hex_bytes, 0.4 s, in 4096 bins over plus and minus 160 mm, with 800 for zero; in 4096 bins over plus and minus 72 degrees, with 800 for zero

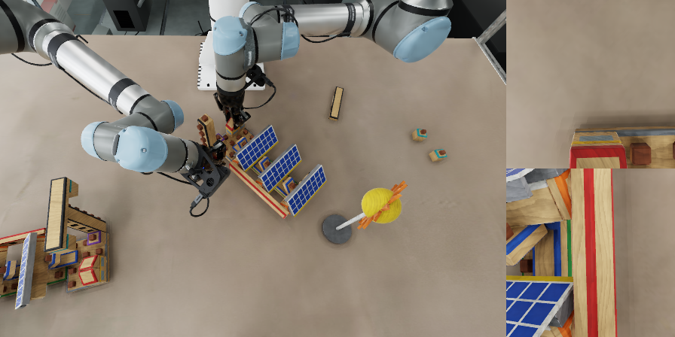R -64 614 309, 36 87 35, -62 50 -60, 9. L -35 625 466, 0 100 0, 70 0 -71, 34. Camera 697, 5 90 43, 100 -5 0

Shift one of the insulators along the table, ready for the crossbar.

80080070B800800800A737FF802683800800800854
